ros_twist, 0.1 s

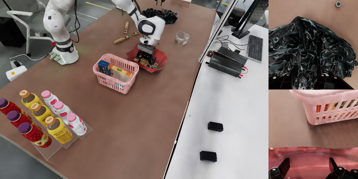R 593 -361 64, -5 -40 -91, -99 13 -1, 85. L 380 499 161, 0 0 -100, -96 -29 0, 44. Camera 847 -1137 852, -22 55 -80, 89 45 6

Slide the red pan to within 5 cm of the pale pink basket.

right_twist: {linear: {x: -0.003, y: -0.070, z: -0.002}, angular: {x: -0.01, y: 0.00, z: 0.03}}
right_gripper: {position: 0.085}
left_twist: {linear: {x: -0.010, y: 0.000, z: -0.007}, angular: {x: 0.00, y: 0.00, z: 0.00}}
left_gripper: {position: 0.044}
